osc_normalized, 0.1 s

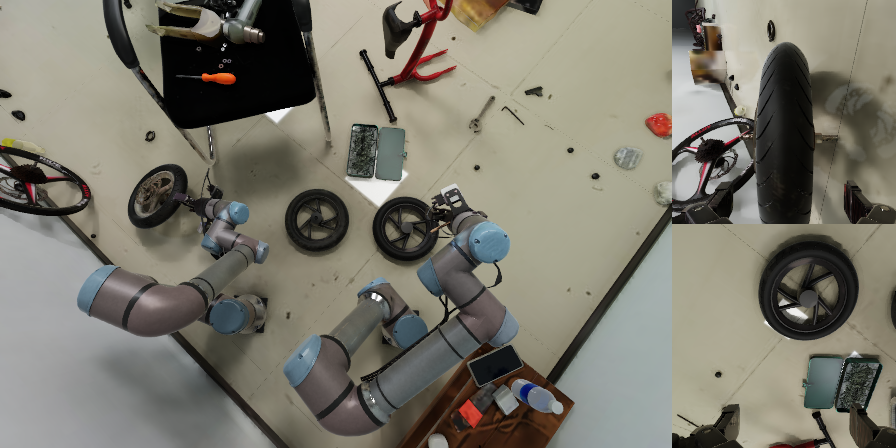R 370 -365 425, 47 0 -88, 0 100 0, 87. L 401 584 150, 16 91 -38, -20 -34 -92, 88. Camera 109 -94 1334, 21 6 -98, 8 -100 -4

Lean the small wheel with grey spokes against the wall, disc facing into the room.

[0.000, 0.000, 0.000, 0.000, 0.000, 0.000, -0.99, 0.021, 0.026, -0.014, 0.000, 0.000, 0.000, -1.00]
